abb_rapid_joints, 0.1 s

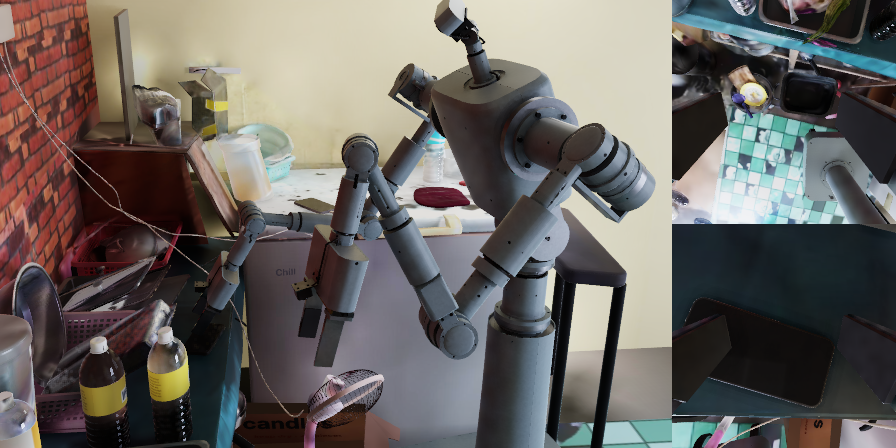R joints 147 -86 -98 -70 -4 75 13, 716 -327 49, 49 -15 -86, -14 -99 10, 88. L joints -152 -89 102 -114 -9 139 -18, 602 413 358, 24 1 -97, 0 -100 -1, 88. Base. Head -29 49. Camera 868 1394 930, -27 -90 -34, -96 29 0
T_ROB_R: MoveAbsJ [146.7,-85.7,-98.4,-70.3,-4.0,74.9,13.2], vmax, fine, tool0;
T_ROB_R: g_MoveTo 88.0;
T_ROB_L: MoveAbsJ [-152.3,-88.7,102.3,-114.5,-9.2,139.2,-17.5], vmax, fine, tool0;
T_ROB_L: g_MoveTo 87.9;
Set_base [0.0,0.0,0.0];
Set_head [-29.1,49.0];

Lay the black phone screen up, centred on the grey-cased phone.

T_ROB_R: MoveAbsJ [147.6,-85.7,-95.2,-69.7,-0.1,77.9,3.3], vmax, fine, tool0;
T_ROB_L: g_MoveTo 87.7;
Set_head [-29.0,49.0];
